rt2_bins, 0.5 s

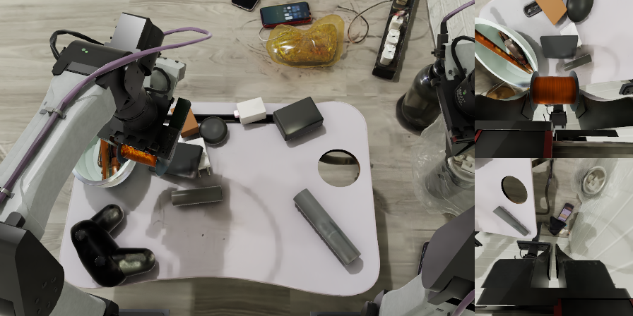R 270 -332 193, 7 1 -100, 12 -99 0, 6. L 287 153 147, 14 -4 -99, -33 -94 -1, 72. Camera -8 -36 833, 38 5 -92, 1 -100 -5

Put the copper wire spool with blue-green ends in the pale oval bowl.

0 128 128 128 128 128 128 237 143 202 123 123 121 183 163
